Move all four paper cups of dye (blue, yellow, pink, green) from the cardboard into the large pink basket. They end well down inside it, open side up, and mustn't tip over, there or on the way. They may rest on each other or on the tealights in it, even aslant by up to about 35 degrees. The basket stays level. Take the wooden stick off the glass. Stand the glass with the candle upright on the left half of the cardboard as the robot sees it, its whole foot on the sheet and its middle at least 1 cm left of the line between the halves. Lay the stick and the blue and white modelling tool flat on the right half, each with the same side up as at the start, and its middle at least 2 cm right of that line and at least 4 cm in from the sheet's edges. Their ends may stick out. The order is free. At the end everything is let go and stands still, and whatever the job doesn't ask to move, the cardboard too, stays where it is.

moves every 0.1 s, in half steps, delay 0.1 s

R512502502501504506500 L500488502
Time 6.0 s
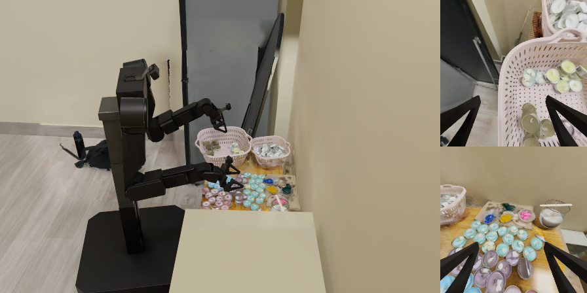C534 R523786600593536510511501401100e406784576 L506786715557582507513500401099e407782714

R525500506504510511500 L500478502
R549496511506518517500 L500458512500508498500
R566498520509522523500 L503442523501512496500
R573500525512522526494 L503444551505518493500
R572504521510522528494 L498458556503528492500e488460611
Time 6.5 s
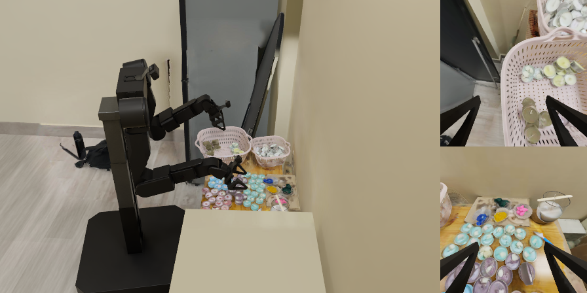C534 R531788600586551499497504400098e417785584 L504781716555583501506498400099e408780719

R568508516510524530494e608482538 L490480569507530497500e473446629
R568508516510524530500e609474528 L485490579510532499500
R569506524506518529500 L487500563504530503500
R569508524506520529500 L489504559502524502500e474436593
R568512530510522530494 L491506549504516503500e480436584
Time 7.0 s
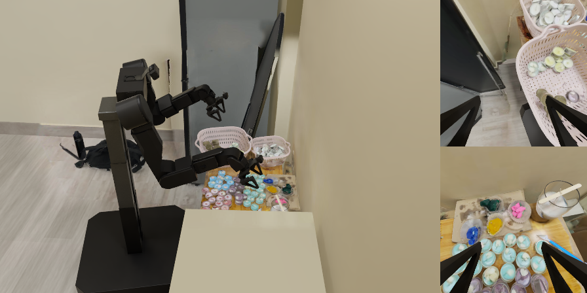C534 R547789601568572485472507404091e442780593 L502775728557580484477498403099e403770743

R567514526510522532494e611442526 L488512543509510507500
R566514520510522532494e613432514 L495512509501506504500
R566512518505518533500 L499512496e497476524
R559518511503520533500 L500506498e496472530
R551526509504520531500 L495504505
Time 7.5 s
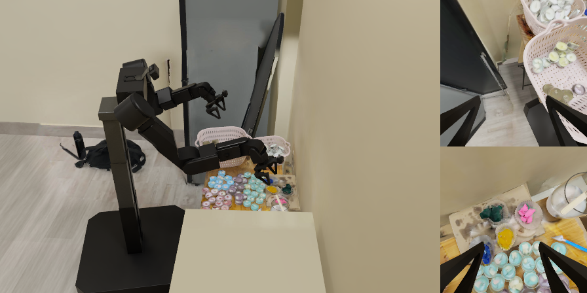C534 R562791605544588480452505413083e467766600 L501776734555582483471499404099e400761754

R527526512503510521500 L500498502
R505538521504502513500 L501500496
R495544520503500507500 Le499476524
R493544519503500508500e510488499 Le498470528
R497530518503502505500e512486498 L495500507
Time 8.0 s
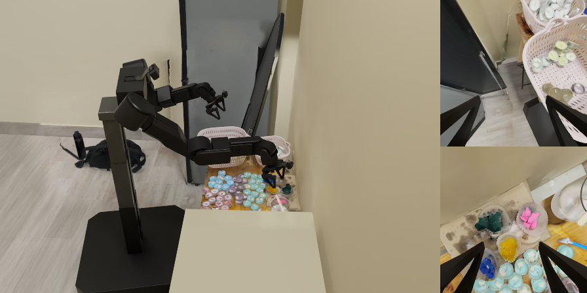C534 R567797606532592479444500417083e478755602 L501777734554582482470499405099e400758757

R507510505 L504494503
R508504501 L505494497
R506506501 L505494497e502480516
R502510502 L503498496e501476520
R500512502
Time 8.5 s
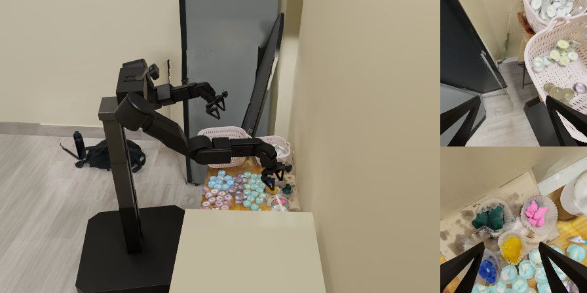C534 R567802607531593478444499417083e479754602 L501777734555582483471499404099e400755760

R501510504
R499508504
R499504504e507492493
R502498502e507492493
R507494493
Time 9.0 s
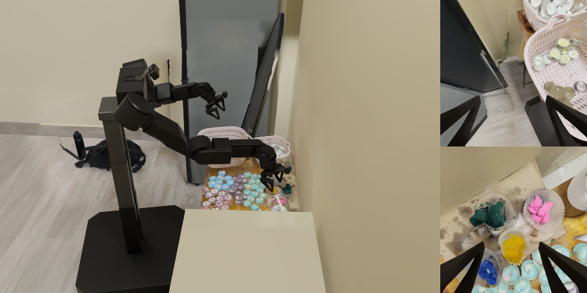C534 R566804609530593481444501417083e479754602 L501777734554582483470500405099e400753762

R506496485
R506496487
R505494491
R505494497
R504496501
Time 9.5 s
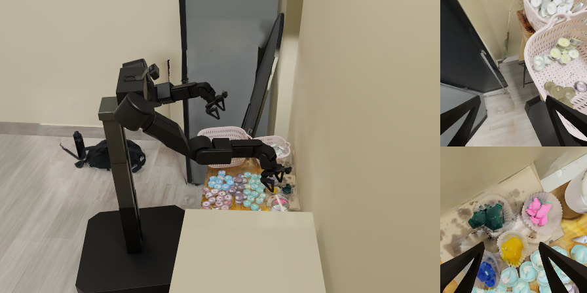C534 R566804608530593479444500417083e480753601 L501777734554582483470500405099e400753762

hold
hold
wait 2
R499508496
R497514492
R493522493
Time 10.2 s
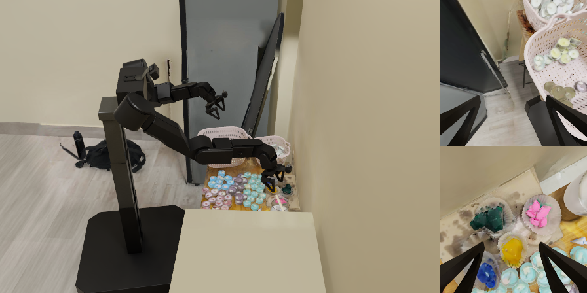C534 R567804607531592478444500417083e480753601 L501777734554582483470500405099e400753762

R490528497
R490530503
R487528504503500505500
R487528504503500505500
R489528504
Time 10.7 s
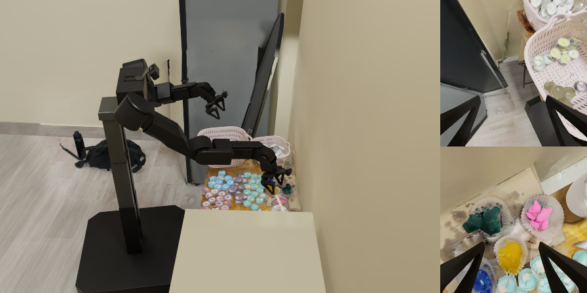C534 R567807606532592478445499417083e480753601 L501777734554582483470500405099e400753762

R487530506505502505500
R489522506505502505500
R493512507
R497504508
R497502508
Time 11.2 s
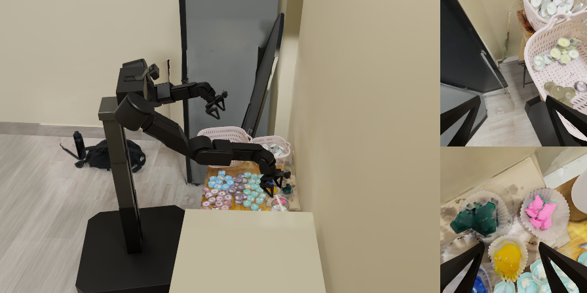C534 R566811606531593478445498417083e480753601 L501777734554582483470500405099e400753762

R499502508
R499502508
R499500508
R499500506
R499500504
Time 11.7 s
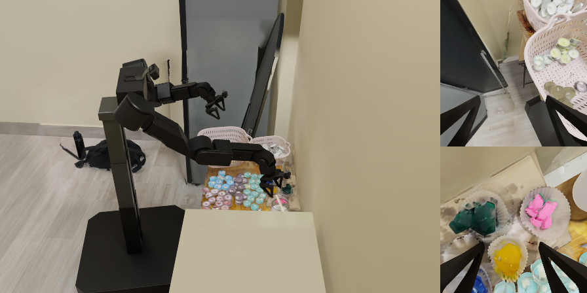C534 R566811606530593479444499417083e480753601 L501777734554582483470500405099e400753762

R499500504
R499500504
R499500504
R499500504
R499500504
R499500504
R499502504
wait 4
R500500500500500500494
R500500500500500500494
R500500500500500500488
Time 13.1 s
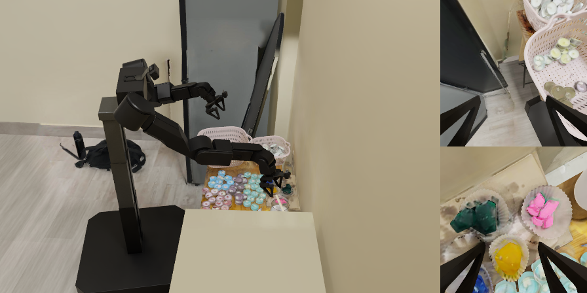C534 R566811607530593479444499417079e480753601 L501777734554582483470500405099e400753762

R500498500500500500488
R500498500500500500488
R500500500498500500488
R500500500498500500488
R500500500500500500488
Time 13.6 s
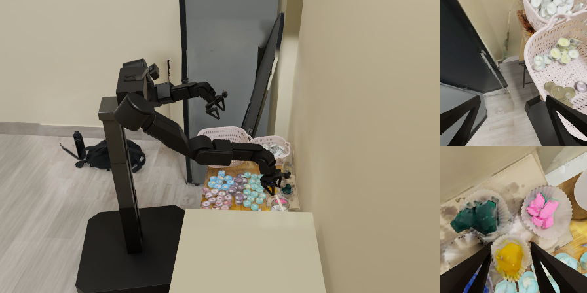C534 R566811607530593479444499417055e480753601 L501777734554582483470500405099e400753762

R500500500500500500488
R500500498500500500488
R500500500500500500494
R500500498500500500494
R500500498500500500494
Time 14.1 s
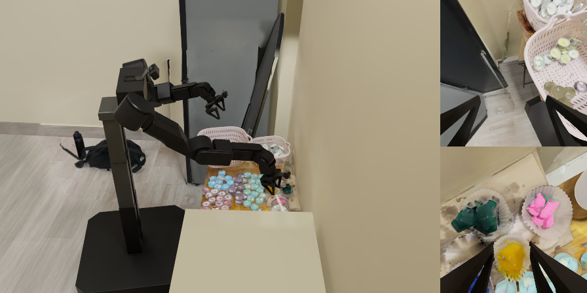C534 R566811607530593479444499417051e480753601 L501777734554582483470500405099e400753762

R500500498500500500504
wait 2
R500476498500498500500
R500454500500496498500
R504426503496482489500
R491420507496470489500
R478432511496464485500
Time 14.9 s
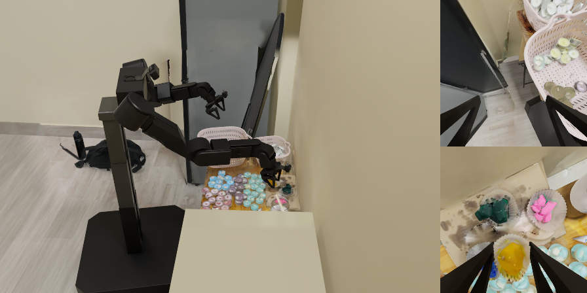C534 R565802611531594485452501412051e477756600 L501777734554582483470500405099e400753762

R476438511496464483500
R466452525496466485500e462536456
R460462537496466487500e465530461
R456470540496464489500
R453476544497466490500
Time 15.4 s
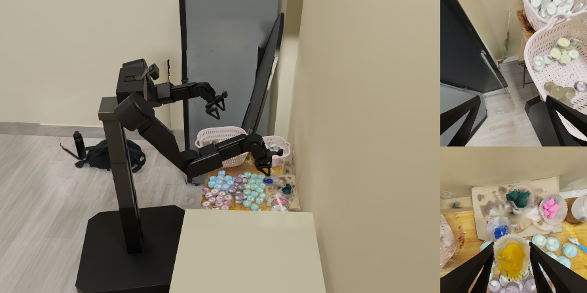C534 R557790620542591495482503402051e468765593 L501777734554582483470500405099e400753762

R451478545499466490500
R449478545499466492500
R450478541497468492500
R451478545497468490500
R448480549499466492500e486508470
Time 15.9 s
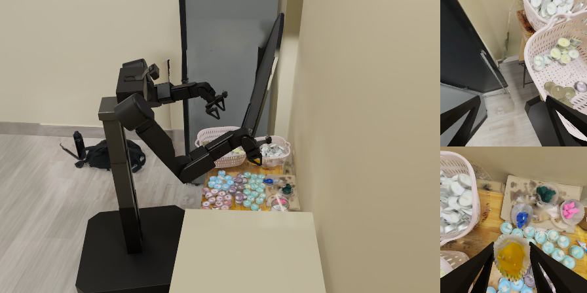C534 R546784634547588509512504401051e462770591 L501777734554582483470500405099e400753762

R447482547499466494500e493504467
R450482539495466491500
R447484547497466492500
R444492552497464492500
R444496550497464493500
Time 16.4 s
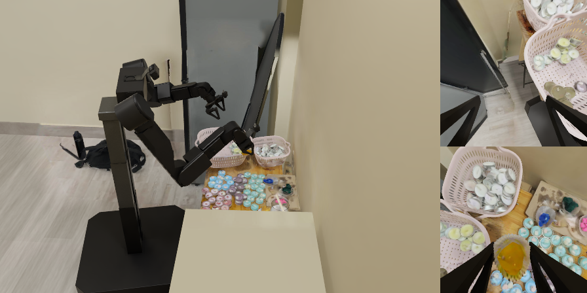C534 R535778648548585524541503409051e460771588 L501777734554582483470500405099e400753762

R445502547496474497500
R445506547496482499500e501500496
R439510556495492505500e502500516
R439510560493500509500
R444508563495506509500
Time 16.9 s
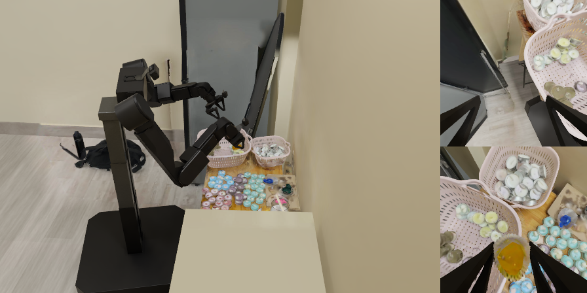C534 R523779659543586527553500415051e461771589 L501777734554582483470500405099e400753762

R439512574496504512500
R438530566494504513500e581442502
R457536546483502508500
R476542527481506503500
R465560533484506510500e517482537
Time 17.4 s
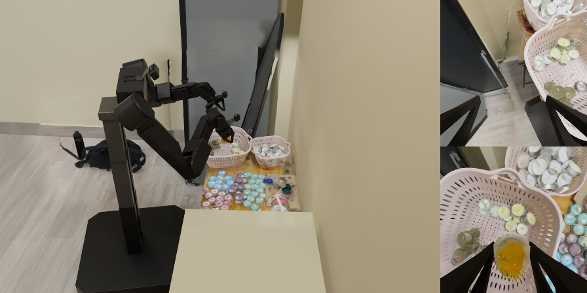C534 R511781675537590522546503411051e470763596 L501777734554582483470500405099e400753762

R461576533490504511500e495500534
R470574528493498505500
R485552508
R482556501495500505500
R483554504e500500502
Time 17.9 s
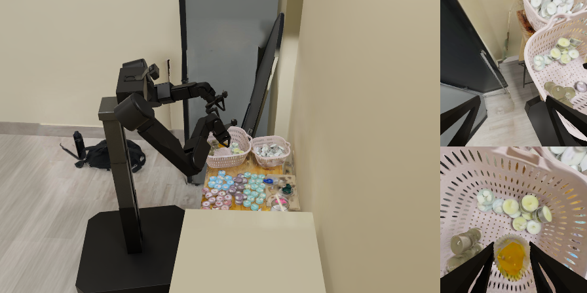C534 R507793681535592517543500410051e471762602 L501777734554582483470500405099e400753762

R484552502e504496501
R493542495492498499500
R505528491
R499530492
R497530493e507494495
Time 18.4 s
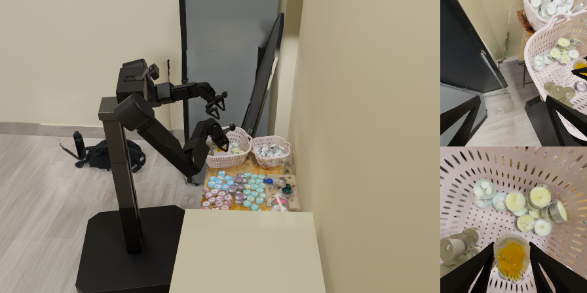C534 R505800682535592517544500410051e470763602 L501777734554582483470500405099e400753762

R495532493e509492495
R499528490
R508522487
R506518487
R502516488
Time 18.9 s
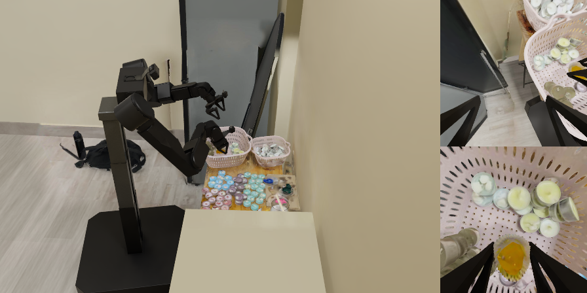C534 R504804683534592518544501410051e471762603 L501777734554582483470500405099e400753762

R500514488
R500512488
R499512490
R499512490
R499512490
R499510490
R501506492
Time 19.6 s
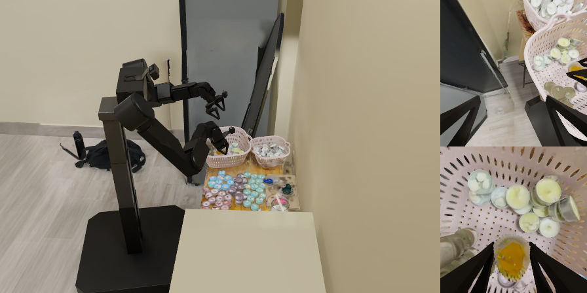C534 R504805682534593517544500410051e471762603 L501777734554582483470500405099e400753762

R501504496
hold
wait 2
R500508498
R499514496
R497518493
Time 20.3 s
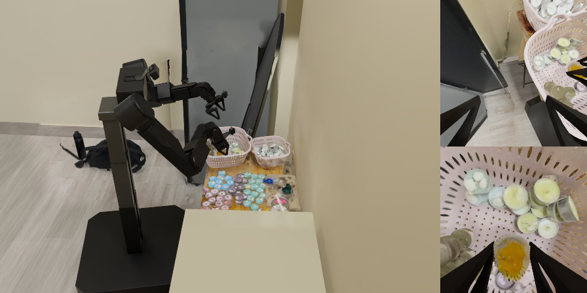C534 R505806682534593516544500410051e471762602 L501777734554582483470500405099e400753762

R493518493
R493518495
R494518497e503498496
R496520497e503498496
R501510494498500500524
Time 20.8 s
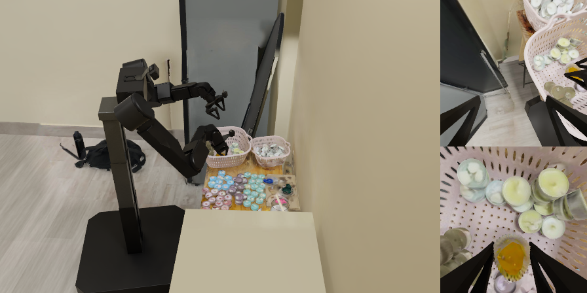C534 R503810681533593517544501410051e470763602 L501777734554582483470500405099e400753762

R505500497500502500524
R502498498500500500516
hold
hold
hold
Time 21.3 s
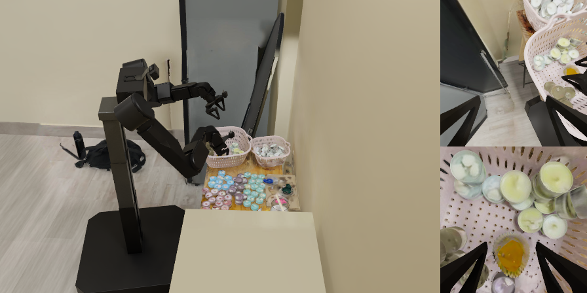C534 R503811681533593516544500410074e471763601 L501777734554582483470500405099e400753762

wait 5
R502474502
R502450502
R510406501505498493500
R510378503507496491500
R518380490508494489500
R529392480508492485500e562428465
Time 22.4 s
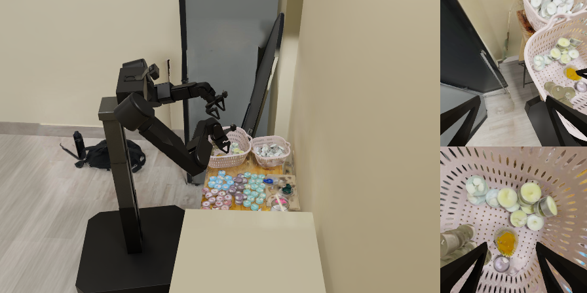C534 R505795678533593515543500410074e477756599 L501777734554582483470500405099e400753762

R534426462506494489505e552436451
R541446455502494488505
R537470455503496492505
R537480453505496495500
R544486448505498495500e509474437
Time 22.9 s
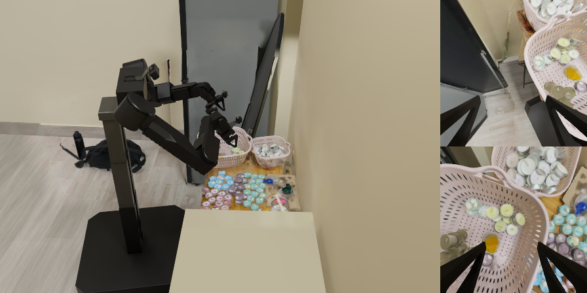C534 R515782668540590519546498411079e486745587 L501777734554582483470500405099e400753762

R548490446505500495500e509472439
R552486447503498492500
R544496450505498497500
R548498446505500495500
R549502444
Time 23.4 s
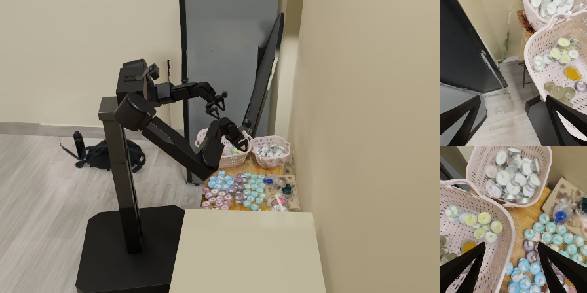C534 R527780655544587523549499413079e486741573 L501777734554582483470500405099e400753762

R551510441500504498500
R555512441501504496500
R557514442503506496505
R559516440502508498505
R559520442502512498505
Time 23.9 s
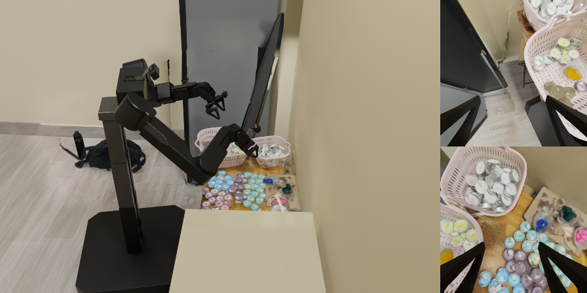C534 R540780643547584525549498413082e485738563 L501777734554582483470500405099e400753762

R559522442501516496500
R558524446503516496500
R556528448502516498500
R559530444502516498500
R558532446502516498500
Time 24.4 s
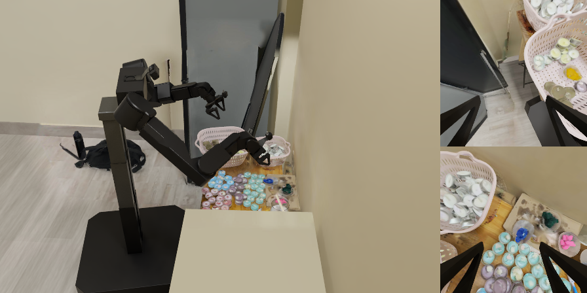C534 R554783632554581523541498409085e484738559 L501777734554582483470500405099e400753762

R561532444500516498500
R560530448501516496500
R559528454503516496500e500512516
R560522462505514497500
R559524468505514497505
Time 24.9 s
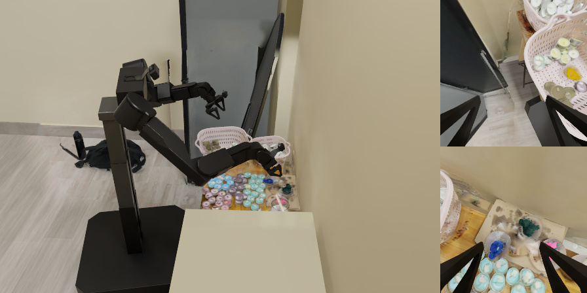C534 R569788618560578517531498405085e484738560 L501777734554582483470500405099e400753762

R555528468502514498505
R559524468505514497500
R554524474505512495500
R532524487504510499500
R512534498502506502500
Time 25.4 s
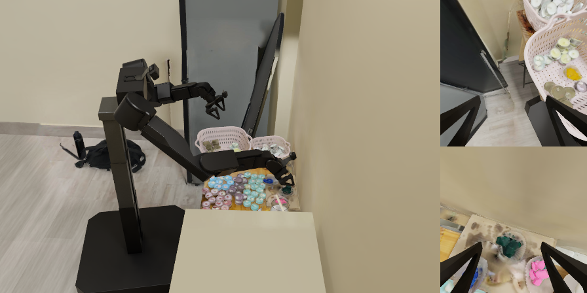C534 R582794608565575513521498402089e486737565 L501777734554582483470500405099e400753762

R507534509
R504534513
R502528512
R502522512
R500520516
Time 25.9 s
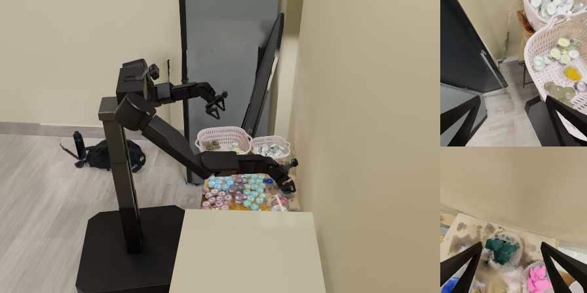C534 R584801606565575512520498402089e487738569 L501777734554582483470500405099e400753762

R499518520
R497518522
R497520520
R495520521
R495516521
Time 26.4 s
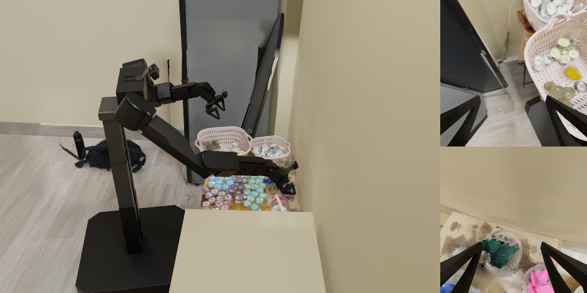C534 R584804606566575512519498402089e487738571 L501777734554582483470500405099e400753762

R495510521
R495508521
R495508523
R495508521
R495506521
R495506518
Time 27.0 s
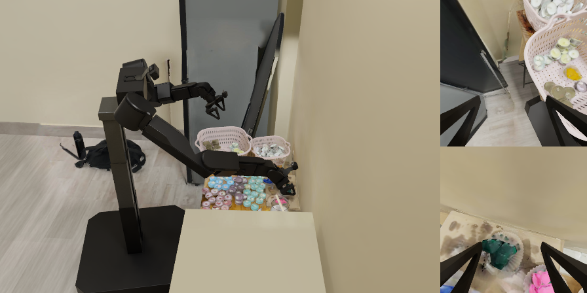C534 R584805607565575512519499402089e488738572 L501777734554582483470500405099e400753762

R497504510
R497504504
hold
hold
R500512502
R500520502
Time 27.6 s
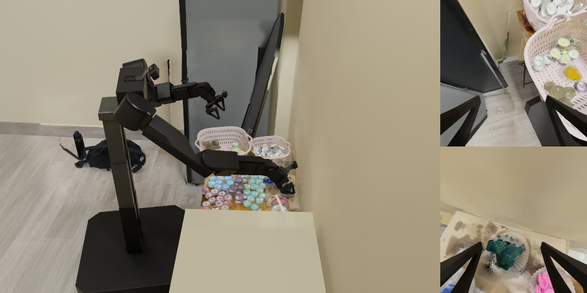C534 R584805608565575513520499402089e488739573 L501777734554582483470500405099e400753762

R498524502
R498520500
R498514498
R498514498
R498514498
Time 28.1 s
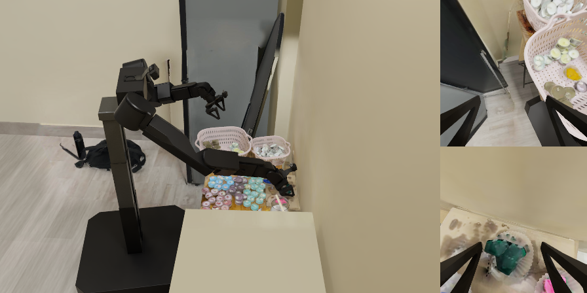C534 R584809609565575513520500402089e488739576 L501777734554582483470500405099e400753762

R498518498
R498514498
R498508498
hold
hold
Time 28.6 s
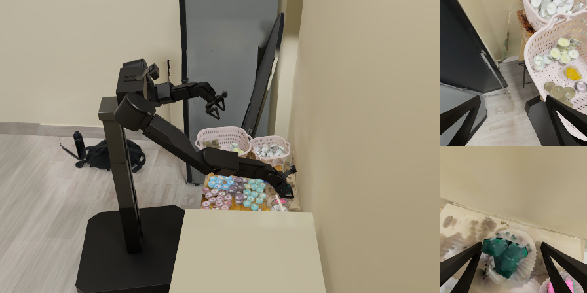C534 R583812609565575513520500402089e488740578 L501777734554582483470500405099e400753762

hold
R500500500500502500494
R498500498500502500494
R500500500500500500488
R502498500500498498488
R500498500500500500488
R498502498500500500488
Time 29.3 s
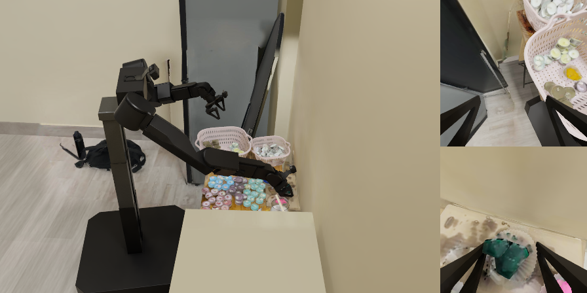C534 R583812609565575513519500402070e488740578 L501777734554582483470500405099e400753762

R500498498500500500488
R500498498500500500488
R502498498500500500488
R500498498500500500494
R500500498500500500494
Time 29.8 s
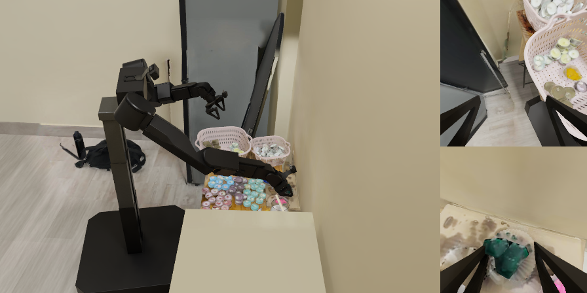C534 R583812609565575513519500402065e488740578 L501777734554582483470500405099e400753762

R500500500500500500494
R500498500500500500504
hold
R500476500
R502452500
R495414507500496498500
R484396514500494500500
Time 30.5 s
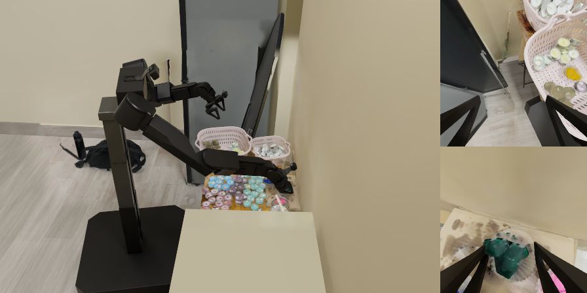C534 R583806609564576511518499402065e488739574 L501777734554582483470500405099e400753762

R472402536503488496500
R460424551503488496500
R449452557500488498500
R444470552500488500500
R440484548498492502500
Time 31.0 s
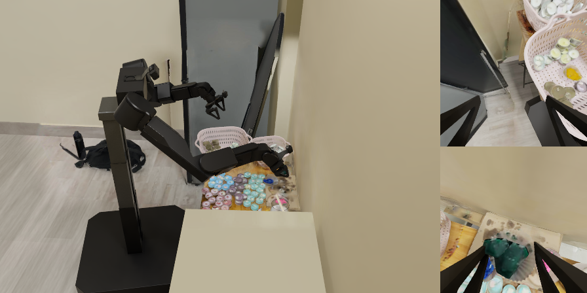C534 R575787617563577515523501403065e485738564 L501777734554582483470500405099e400753762

R441486544498494502500e482526495
R440488550500492502500e482528499
R440490554504494503500
R443482556502492500500
R442478564502490498500
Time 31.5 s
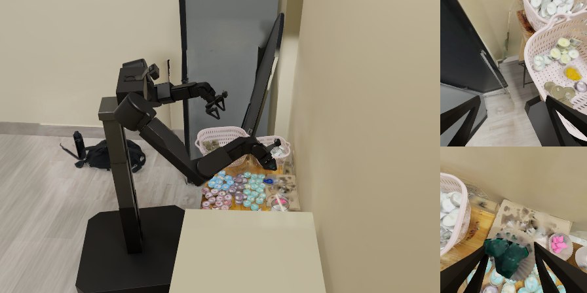C534 R562784626560579515526499403065e482742563 L501777734554582483470500405099e400753762

R438484568500490500500
R433490569500490502500
R433488571502490502500
R436486567502490502500
R436490565502490502500
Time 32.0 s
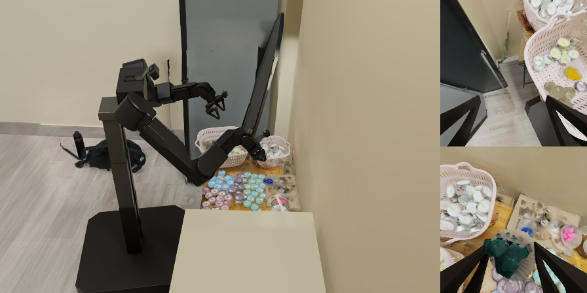C534 R549780638558579517530499404065e482744566 L501777734554582483470500405099e400753762

R436490565502490500500
R434494567500492502500
R432498567500490502500
R433500569502490502500e494524542
R434502561502492502500e492524539
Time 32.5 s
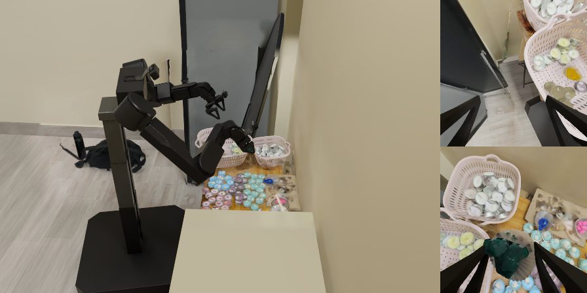C534 R536777650557580519534498406065e483746573 L501777734554582483470500405099e400753762

R432510563503492505500
R433510561502490502500
R434512561500492502500
R433516561499492504500
R432520563501492504500
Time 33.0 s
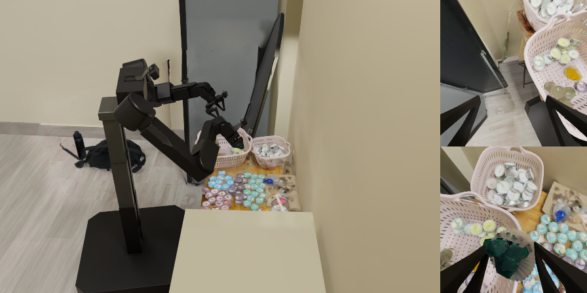C534 R523779662554581521537499407065e482750582 L501777734554582483470500405099e400753762

R435522557502492502500
R435530555499492504500e495510546
R438534554499492504500e495510548
R446540551500492502500
R457546544500496502500
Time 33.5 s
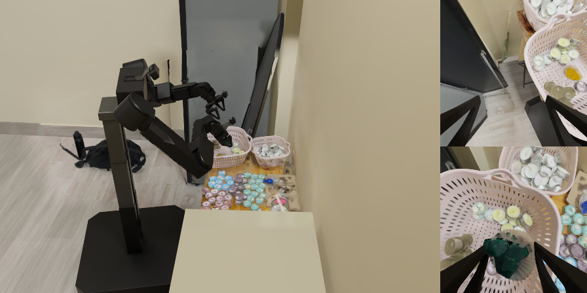C534 R509785674551582524543500410065e480753591 L501777734554582483470500405099e400753762

R462574527
R473574518
R485556508
R491546505
R497540506
